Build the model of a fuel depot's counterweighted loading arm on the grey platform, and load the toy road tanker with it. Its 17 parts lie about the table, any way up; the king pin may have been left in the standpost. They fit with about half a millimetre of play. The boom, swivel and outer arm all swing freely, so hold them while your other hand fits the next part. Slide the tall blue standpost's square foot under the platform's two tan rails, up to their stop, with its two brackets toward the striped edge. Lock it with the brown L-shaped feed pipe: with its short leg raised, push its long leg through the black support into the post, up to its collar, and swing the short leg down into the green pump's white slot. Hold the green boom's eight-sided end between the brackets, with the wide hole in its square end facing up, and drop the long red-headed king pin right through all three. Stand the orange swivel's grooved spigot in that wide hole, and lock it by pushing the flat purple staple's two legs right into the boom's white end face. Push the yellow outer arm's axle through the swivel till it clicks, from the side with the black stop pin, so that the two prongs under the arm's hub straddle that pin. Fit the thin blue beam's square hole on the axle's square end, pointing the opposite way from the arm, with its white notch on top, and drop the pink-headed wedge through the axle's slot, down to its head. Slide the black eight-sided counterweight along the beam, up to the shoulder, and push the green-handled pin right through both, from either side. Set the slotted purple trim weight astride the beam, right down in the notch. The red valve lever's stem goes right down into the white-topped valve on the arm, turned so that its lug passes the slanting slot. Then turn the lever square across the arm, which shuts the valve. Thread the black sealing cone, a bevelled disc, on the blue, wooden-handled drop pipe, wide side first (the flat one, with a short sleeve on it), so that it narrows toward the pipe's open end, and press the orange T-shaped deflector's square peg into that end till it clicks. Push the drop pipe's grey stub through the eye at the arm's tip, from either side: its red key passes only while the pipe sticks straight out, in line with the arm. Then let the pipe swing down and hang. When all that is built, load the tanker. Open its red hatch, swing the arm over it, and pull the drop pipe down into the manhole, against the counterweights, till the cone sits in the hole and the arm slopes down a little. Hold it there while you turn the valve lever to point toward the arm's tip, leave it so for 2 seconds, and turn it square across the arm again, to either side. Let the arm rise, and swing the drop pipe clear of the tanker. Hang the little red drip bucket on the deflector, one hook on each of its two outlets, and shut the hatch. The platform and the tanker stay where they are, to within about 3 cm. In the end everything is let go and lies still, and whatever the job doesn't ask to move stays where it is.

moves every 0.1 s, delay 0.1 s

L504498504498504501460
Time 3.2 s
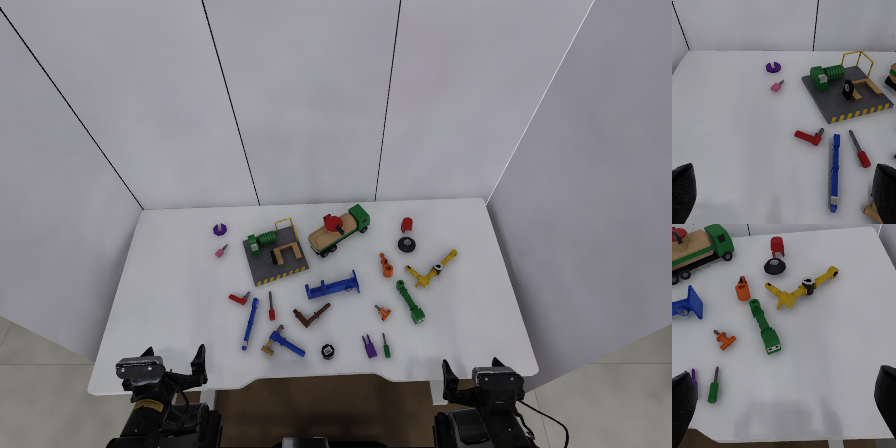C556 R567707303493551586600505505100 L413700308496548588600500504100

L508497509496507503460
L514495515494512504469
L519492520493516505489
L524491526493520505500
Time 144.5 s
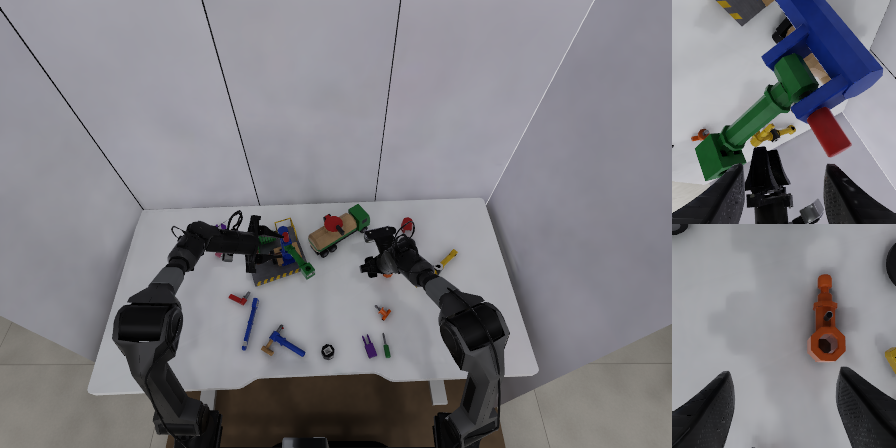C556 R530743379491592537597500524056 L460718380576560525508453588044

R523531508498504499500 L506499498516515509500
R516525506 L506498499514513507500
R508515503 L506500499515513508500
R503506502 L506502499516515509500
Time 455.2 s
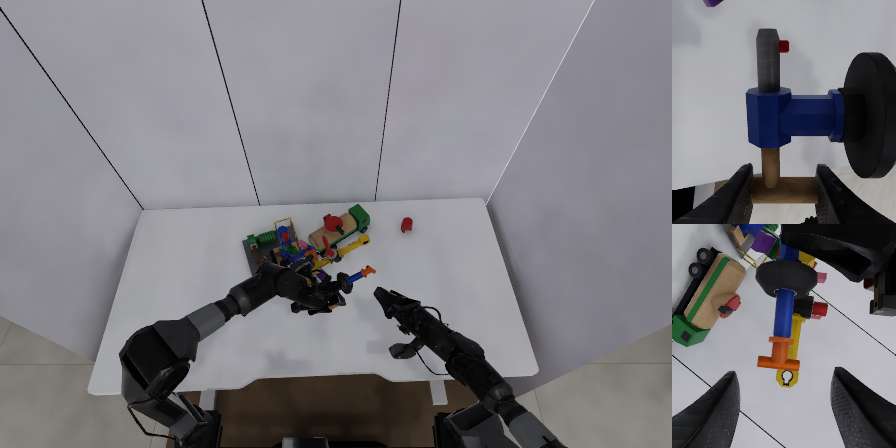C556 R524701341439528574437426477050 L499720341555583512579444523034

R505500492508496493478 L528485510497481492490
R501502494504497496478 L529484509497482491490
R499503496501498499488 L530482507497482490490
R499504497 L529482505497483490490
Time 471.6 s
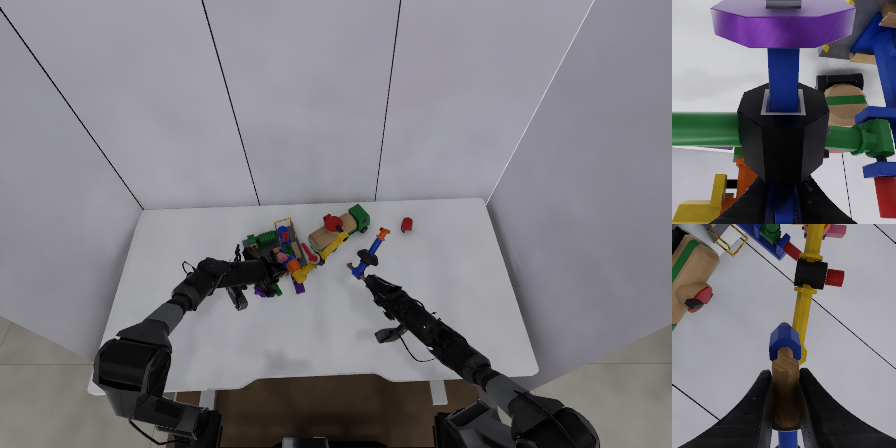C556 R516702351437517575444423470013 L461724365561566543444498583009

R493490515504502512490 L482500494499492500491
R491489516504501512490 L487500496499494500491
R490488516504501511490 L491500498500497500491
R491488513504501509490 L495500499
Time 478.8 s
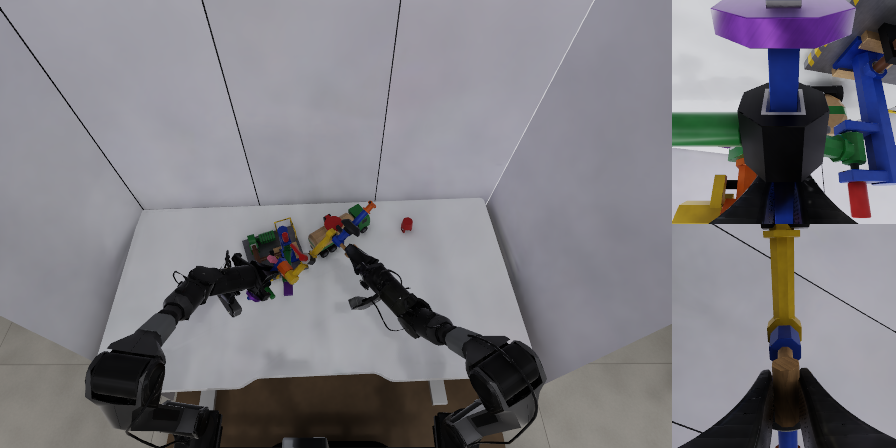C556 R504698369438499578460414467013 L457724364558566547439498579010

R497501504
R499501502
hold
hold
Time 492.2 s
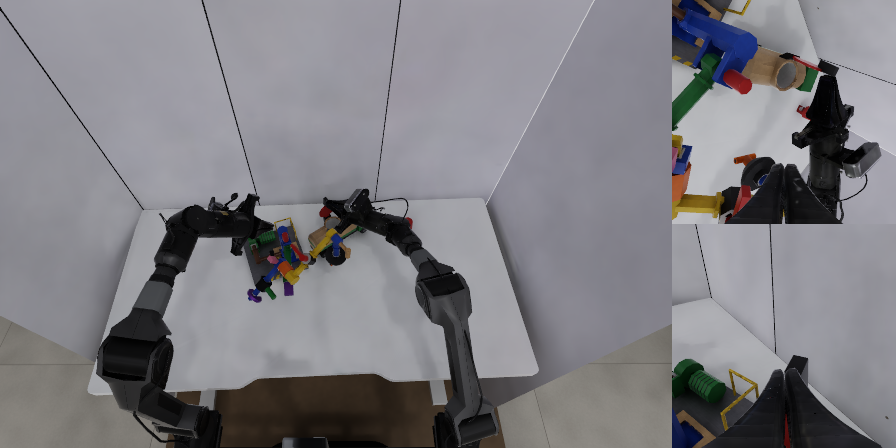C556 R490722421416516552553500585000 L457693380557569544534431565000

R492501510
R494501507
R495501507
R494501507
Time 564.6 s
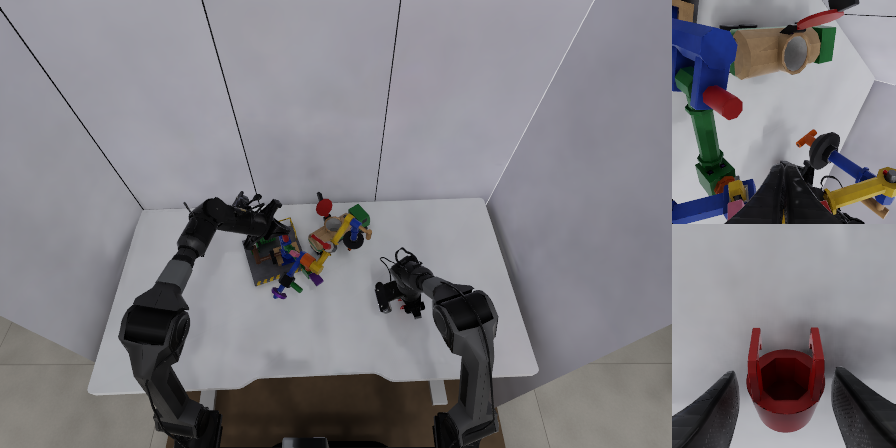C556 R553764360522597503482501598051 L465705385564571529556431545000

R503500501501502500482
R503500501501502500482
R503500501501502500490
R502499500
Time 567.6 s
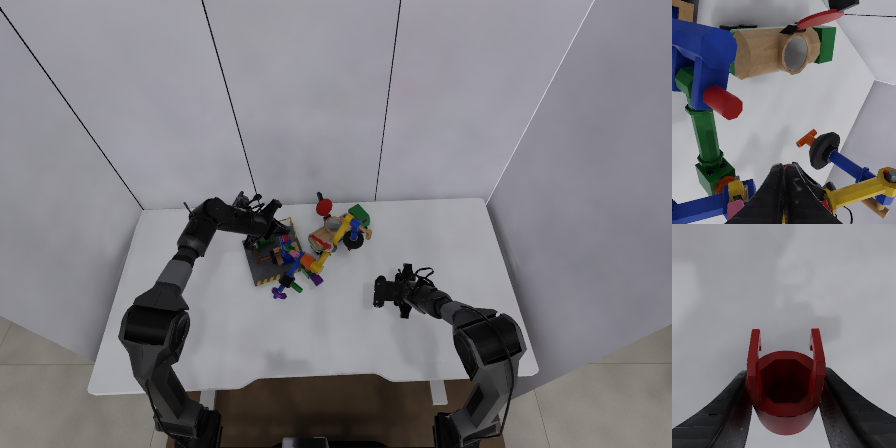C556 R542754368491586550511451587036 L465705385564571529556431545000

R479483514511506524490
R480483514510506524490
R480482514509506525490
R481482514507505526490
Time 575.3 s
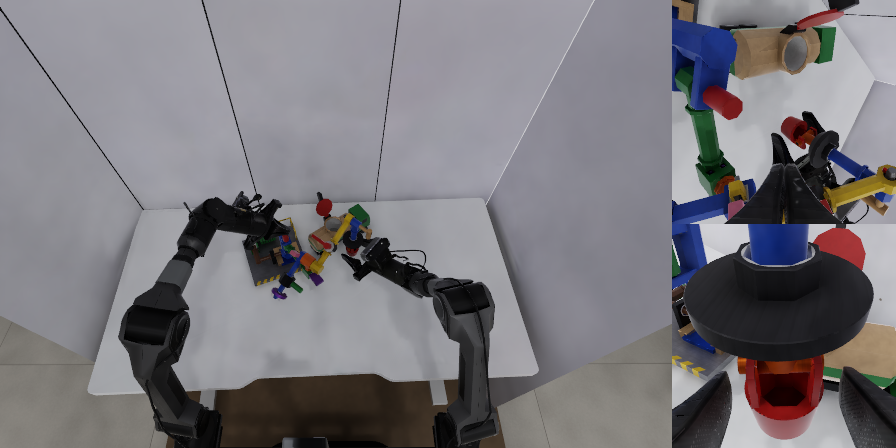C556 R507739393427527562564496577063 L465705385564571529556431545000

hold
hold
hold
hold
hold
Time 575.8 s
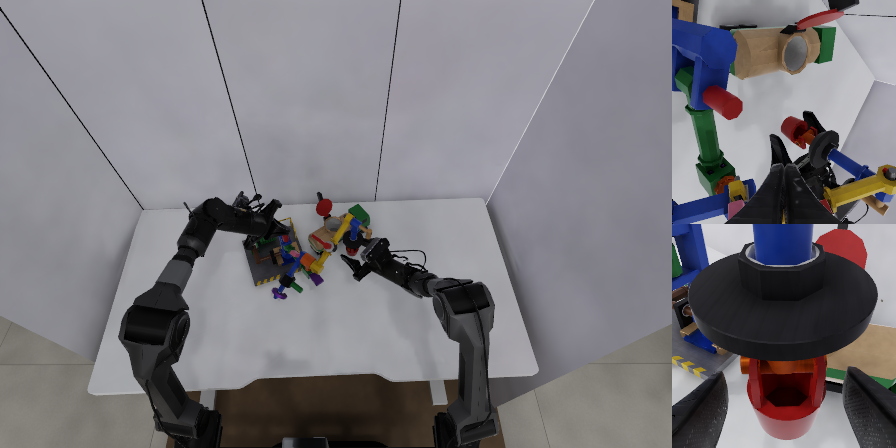C556 R507739392426527562563495577064 L465705385564571529556431545000

hold
hold
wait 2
R510499493 L502504510504502501500
R520499486 L504508520507503503500
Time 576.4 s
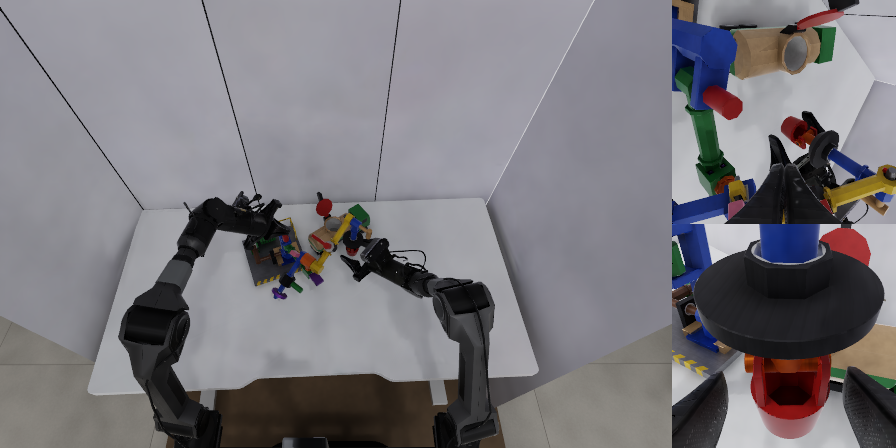C556 R507739392426528561563496578064 L465705385564571529557431544000

R530497479500501500535 L507513532512504504500
R535493475500502500535 L509516538514504505500
R531492477500502499521 L508515536513504505500
R531490478499502499500 L508514537514504505500
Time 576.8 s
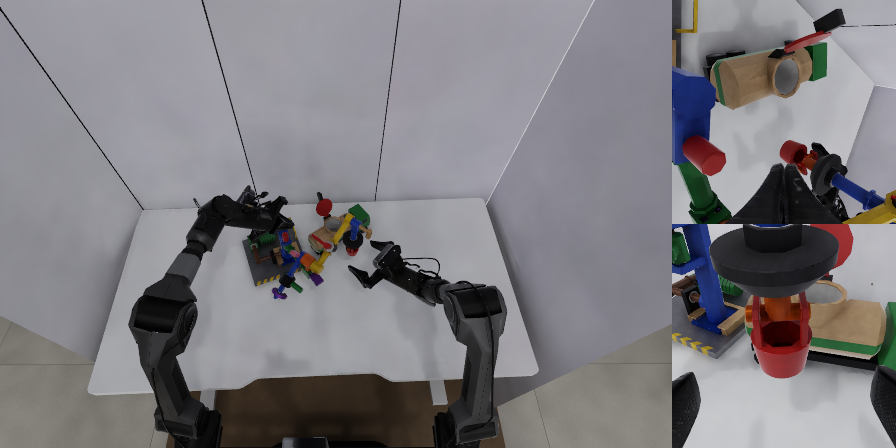C556 R517739385428529563565498576098 L468710395563570534562428533000

R533489478498503499500 L508514539515504505500
R534489477497504499500 L508515540516504505500
R531490478497504499500 L509516542516505505500
R529491479497504499500 L510516542516505505500
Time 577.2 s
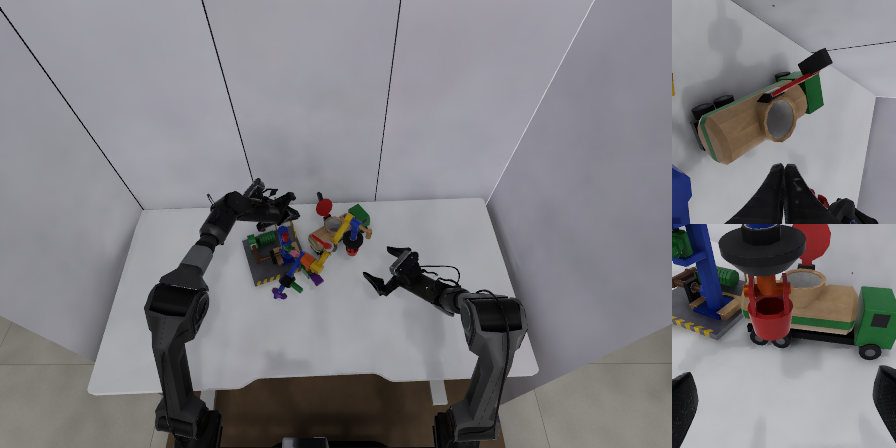C556 R528735378430532565568499574098 L470716407561567541567428518000

R527492480497504499500 L510514541515505505500
R517495486497503500500 L511514540515504505500
R508499492 L511514537514504504500
R503501496 L510512533513503504500
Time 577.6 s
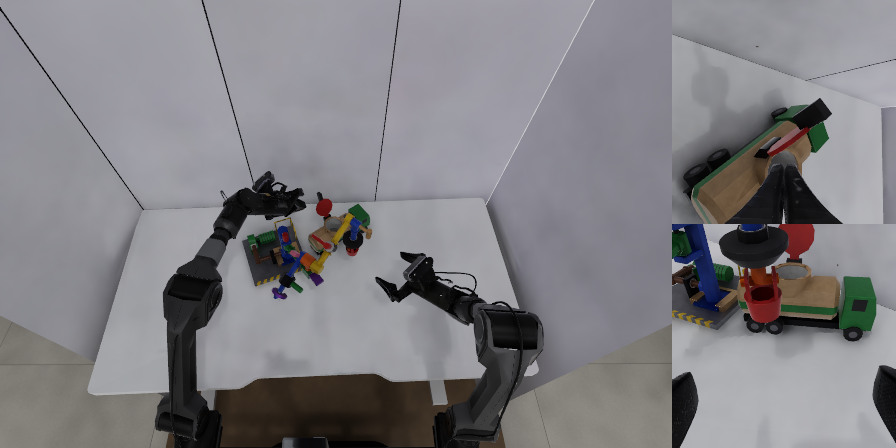C556 R534733374432533566570500572098 L474721418561564547571429505000

R502501497 L508510528510503503500
R502501497 L508507522508502502500
R502501498 L507506518507501502500
R502501498 L506506514505501502500
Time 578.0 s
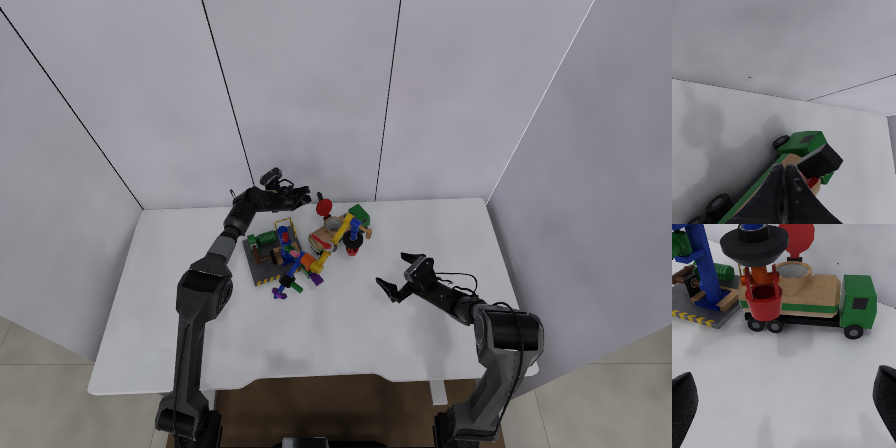C556 R534733373432533566570501571098 L477725426561561551572431495000

L506505512505501502500
L504504510504501502500
L504504509504501502500
L504504509504500502500
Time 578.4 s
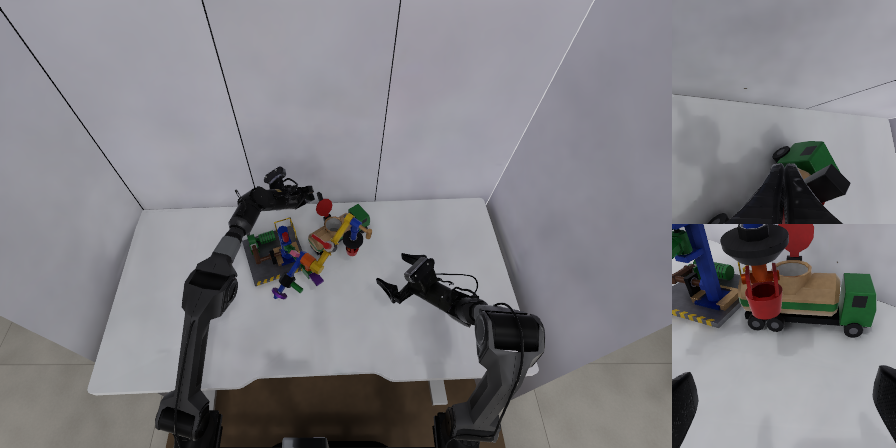C556 R534733373433533566570501571098 L479728430561559553573432492000

L504504508504501502500
L502503506503500502500
L501501505
L500500504
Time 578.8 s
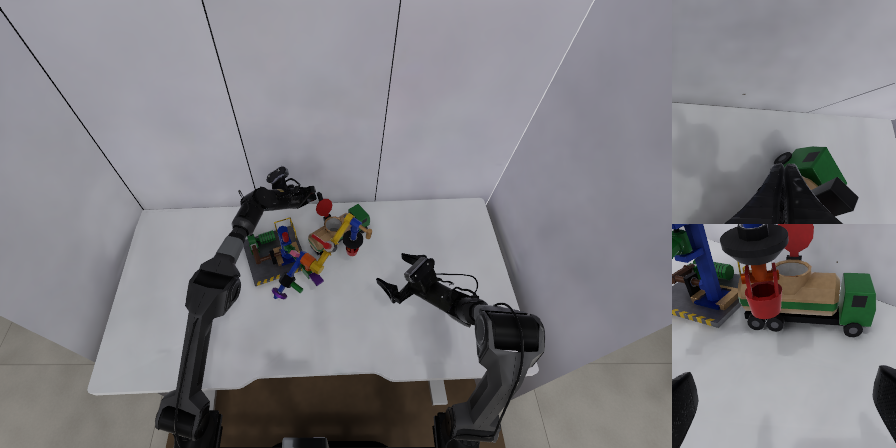C556 R534733373433533566570501571098 L480729431561559553573433490000

L500499503
L500500502
L500500502
hold
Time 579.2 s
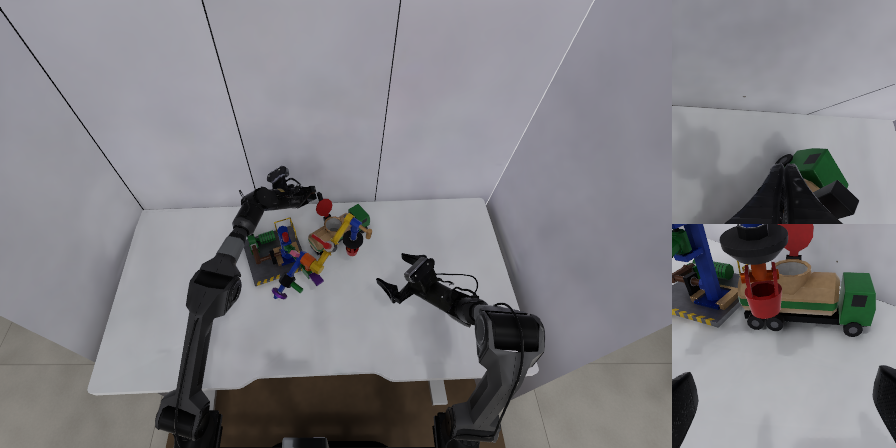C556 R534733373433534566570501571098 L480729432561559554574433489000

hold
hold
hold
L504502501
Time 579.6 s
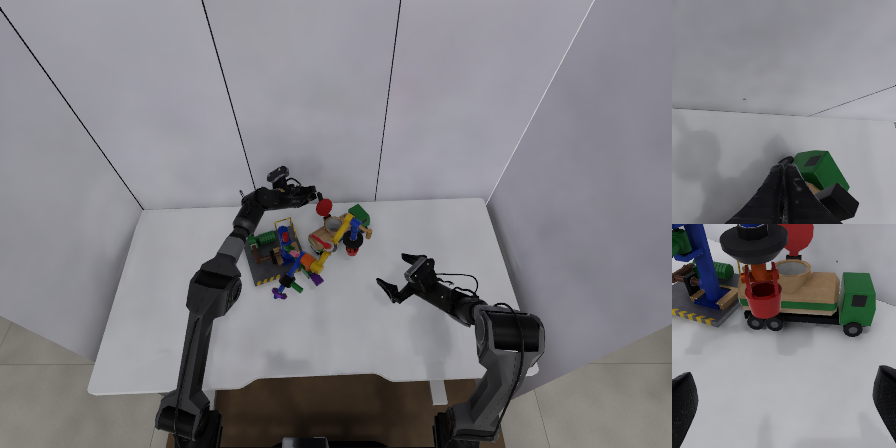C556 R534733373433534566570501571098 L480729432560558554574434489000

L509504502
L512501499499502500500
L513497495
L512493490498504501500
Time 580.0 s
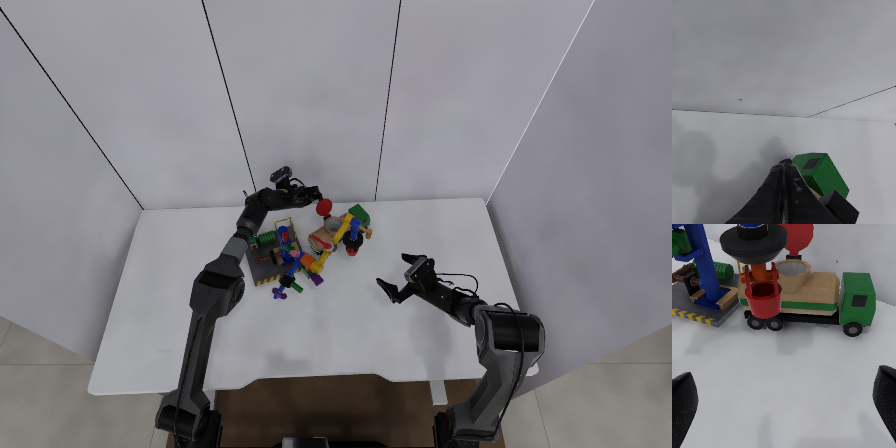C556 R534733373433534566570501571098 L483730432560558554574434489000

L511491486497505501500
L512488482497506501500
L513486480497506501500
L515486477497507502500
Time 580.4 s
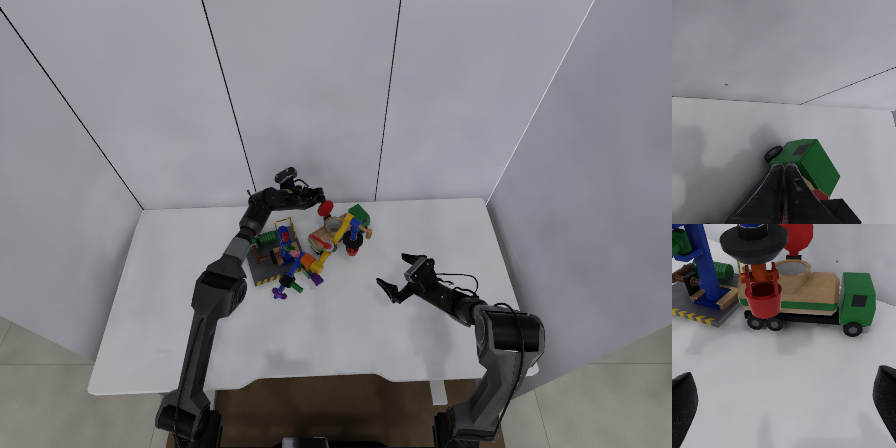C556 R534733373433534566570501571098 L486728429562560550574434488000

L516489474496508502500
L516494472496508502500
L516498472495508502500
L516502473496509503500
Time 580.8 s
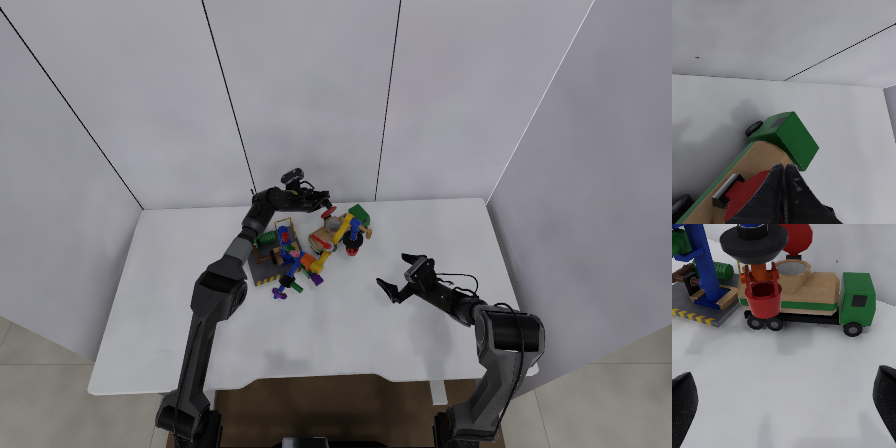C556 R534733373433534566570501571098 L490726422564563544575435485000

L517504474496509503500
L516507475496509503500
L514509477496508503500
L509506483498507502500
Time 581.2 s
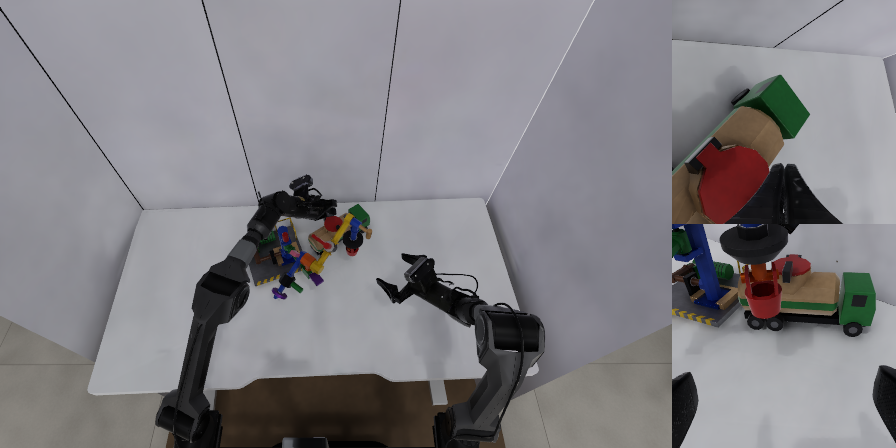C556 R534733373433534566570501571098 L496728415565567537575437482000

L507506486498506502500
L506506488498505501500
L506506488498505501500
L504505490498504501500
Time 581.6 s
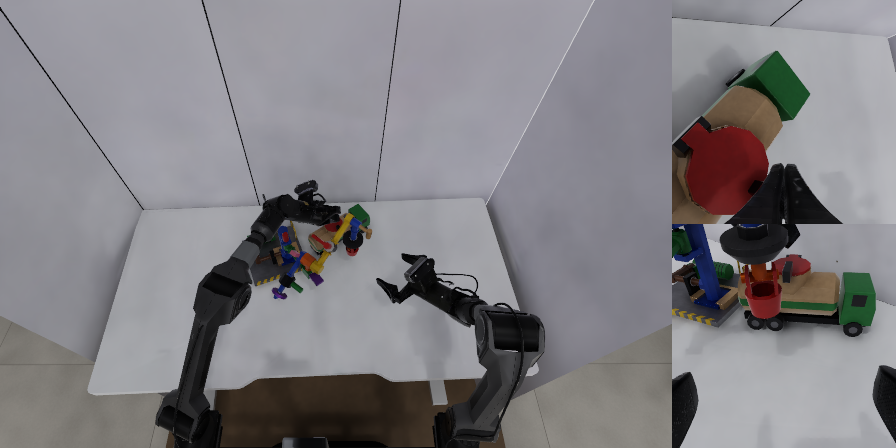C556 R534733373433534566570501571098 L498731412565569533576438479000

L504504491498504500500
L504505491498504500500
L504507491498504500500
L505508490497504500500
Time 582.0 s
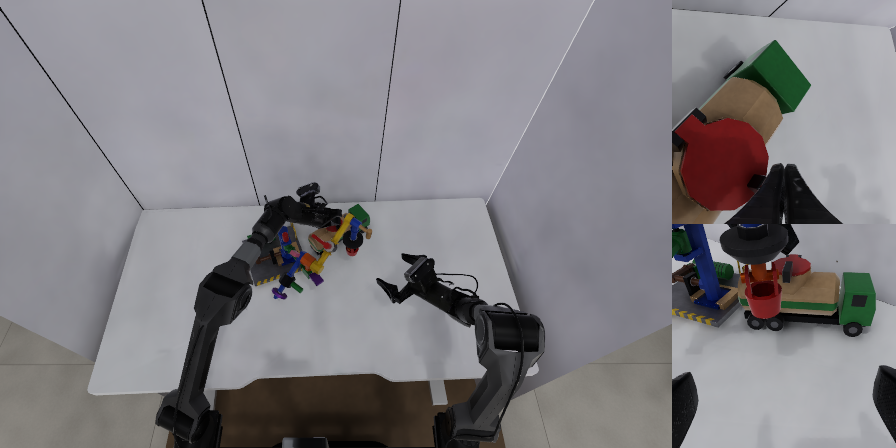C556 R534733373433534566570501571098 L498733411565569531576439477000

L505508490497504500500
L504506492497503500500
L503506493497503500500
L502504494497502500500
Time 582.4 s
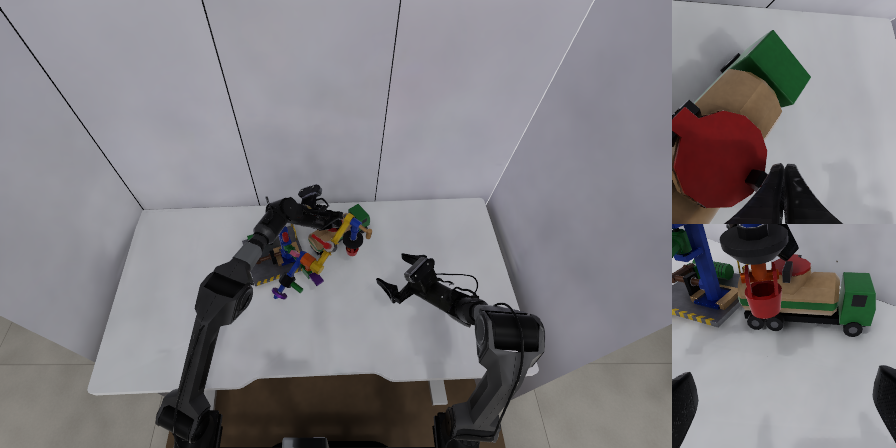C556 R534733373433534566570501571098 L499734410565570529576439476000

L502502494
L502500495
L502500495
L501500496
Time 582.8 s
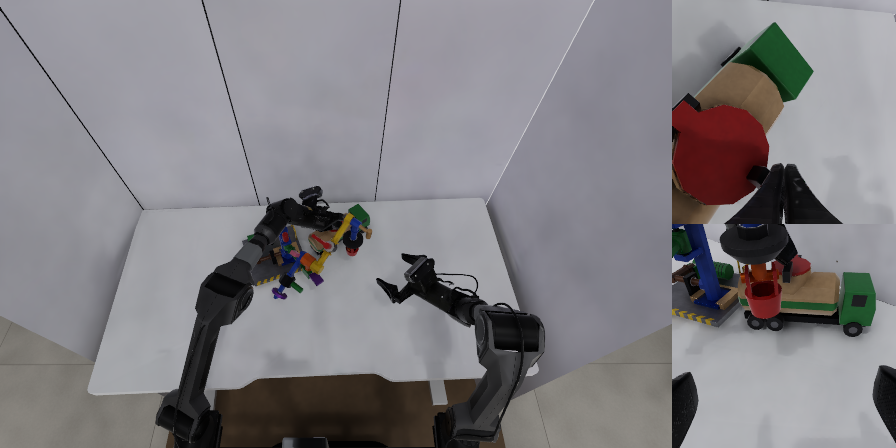C556 R534733373433534566570501571098 L499735409565571528576439476000

L501500498
hold
hold
hold
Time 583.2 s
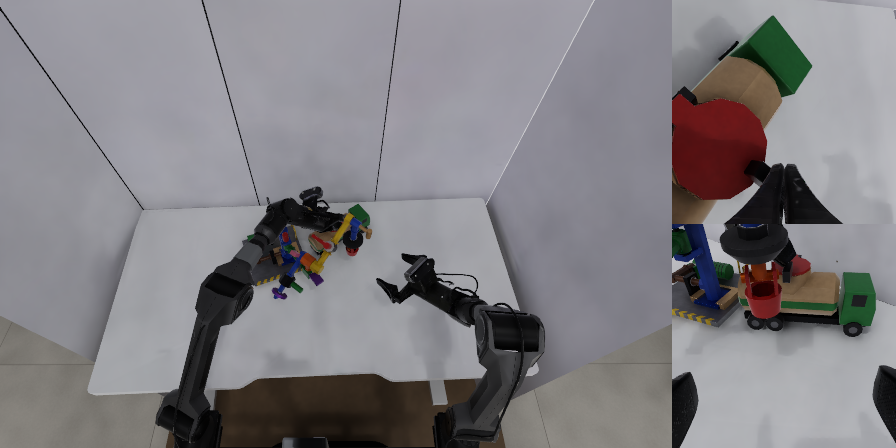C556 R534733373433534566570501571098 L500735408566571526576439477000

hold
L492491505
L484483511501499500500
L471473514
L459467516501498502500
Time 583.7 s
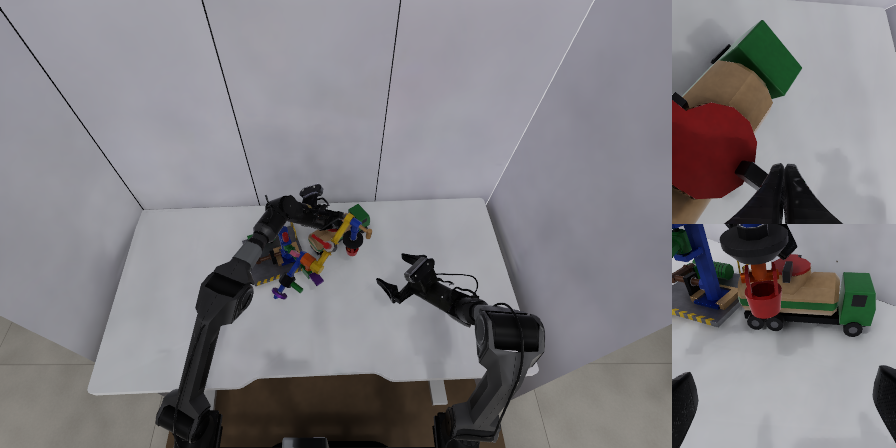C556 R534733373433534566570501571098 L499731409567570526574438475000

L450465512501496503500
L446465506502495503500
L445465498502494503500
L444463492503494503500
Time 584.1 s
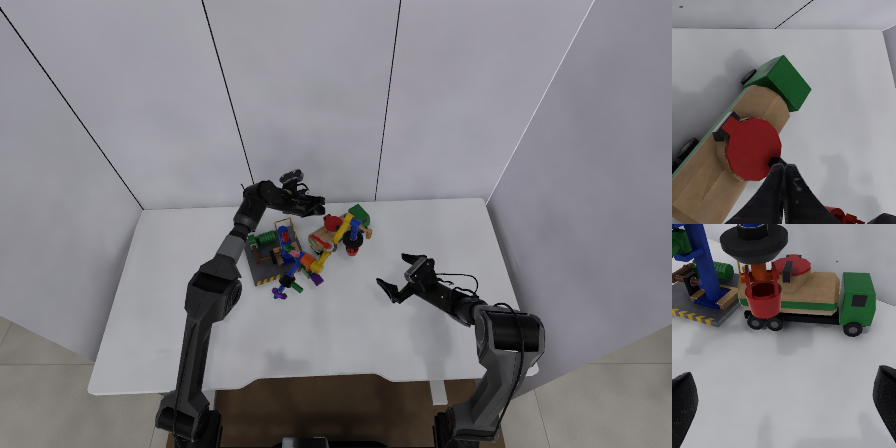C556 R534733373433534566570501571098 L483719412565570529576439478000

L449468488503495503540
L454473486503495503540
L461479486503496503540
L463481484503496502540
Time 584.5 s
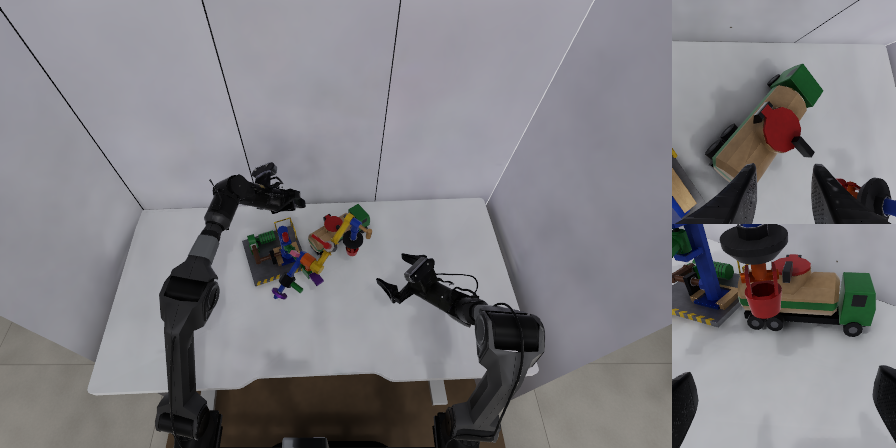C556 R534733373433534566570501571098 L468709408561571534579442480044

L463481482503495502540
L464481483504495502538
L465481482504495502522
L467483481504495502508
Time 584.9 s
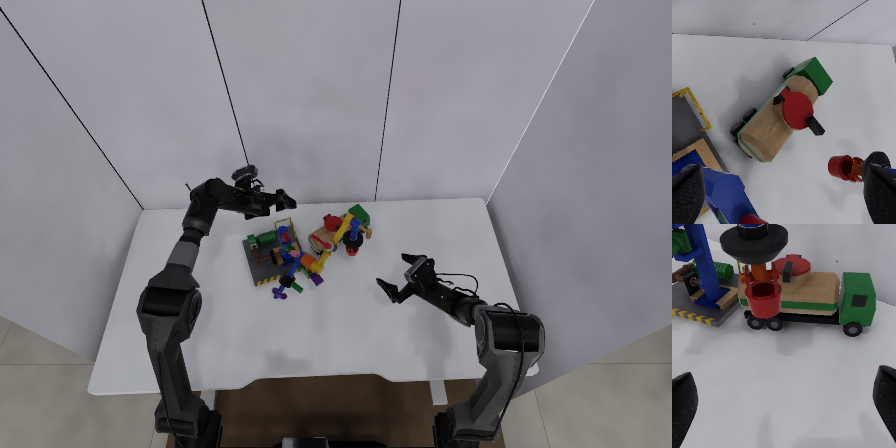C556 R534733373433534566570501571098 L459704402559572537580443482094

L470486482503495502500
L476490487503495501500
L480492489503496501500
L483494491503497501500
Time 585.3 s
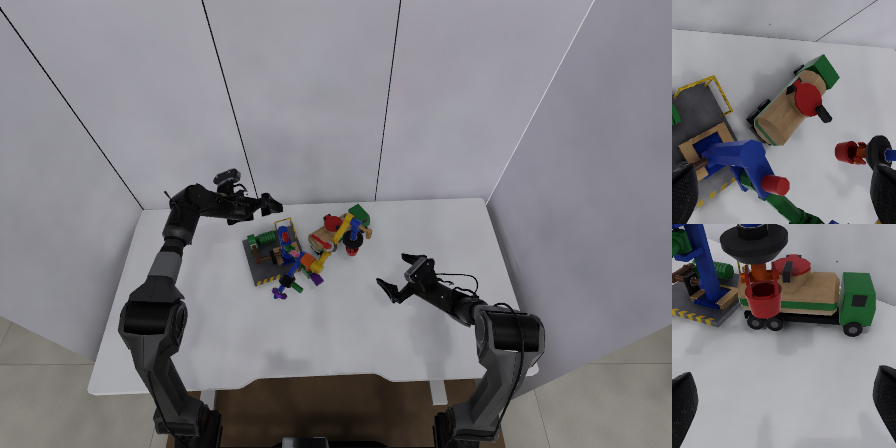C556 R534733373433534566570501571098 L451700396557572540582445484098

L485495492503497501500
L487495494503497501500
L488495495502497501500
L489496496502497501500
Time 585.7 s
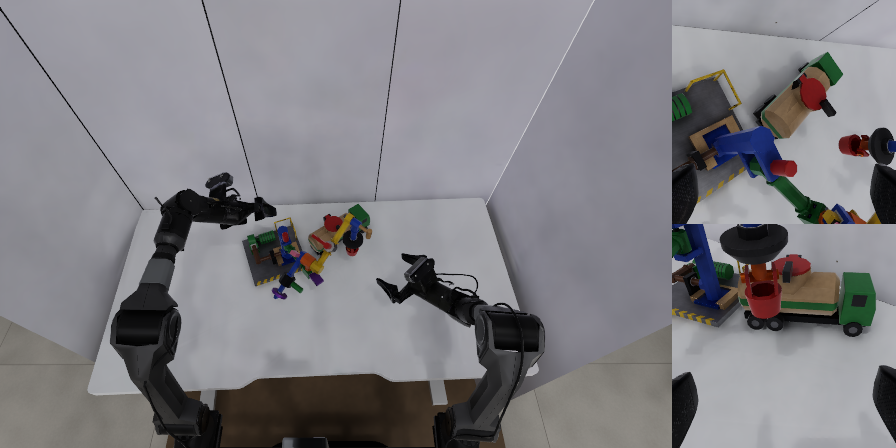C556 R534733373433534566570501571098 L447699392555572542582446484098

L489496496502497501500
L489497495502497501500
L490497497502497501500
L492497500502498501500
